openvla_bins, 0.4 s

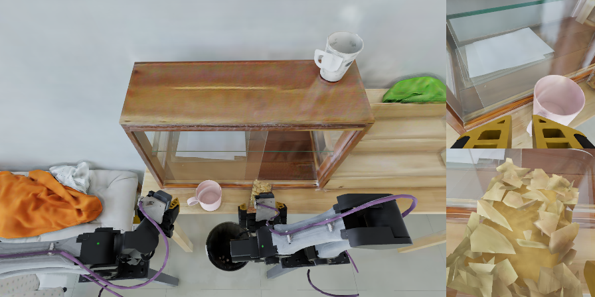R 120 184 843, 0 -49 87, 100 -6 -3, 92. L -144 147 747, 43 -58 70, 90 37 -24, 11. Camera 889, -3 -49 -87

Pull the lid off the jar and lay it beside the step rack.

121 95 91 71 120 174 254 189 144 126 150 120 150 134
